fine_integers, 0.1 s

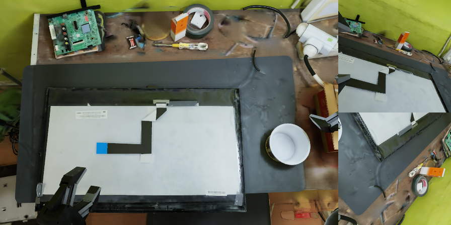R 344 -169 194, 43 50 -75, 80 -59 7, 107. L 151 371 197, 81 -34 -47, -57 -31 -76, 62. Camera 145 202 867, 23 -2 -97, 0 -100 2
34351,-16946,19373,-24134,-12543,-9543,10660,15121,37102,19730,-18436,16120,-13962,6249

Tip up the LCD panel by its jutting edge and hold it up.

31276,-15324,18794,-22791,-14877,-8177,10660,9155,35751,17359,-15647,17512,-13521,6202
